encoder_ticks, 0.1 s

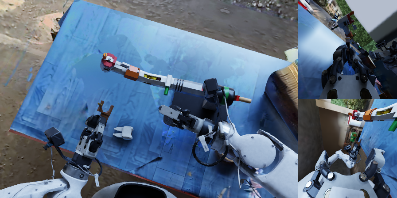R joints -7 -28 -8 -113 59 -16 17, 401 -19 252, 29 95 -7, 20 -13 -97, 119. L joints 70 -35 -14 -119 2 11 64, 365 156 155, 97 -22 12, -23 -63 74, 6. Camera 232 -15 857, 30 5 -95, 17 -98 0
1967,1731,1953,768,2720,1863,2238,119,2850,1655,1892,689,2066,2172,2781,6

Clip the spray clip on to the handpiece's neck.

1967,1731,1953,768,2720,1863,2238,120,2850,1623,1863,698,1977,2037,2782,0
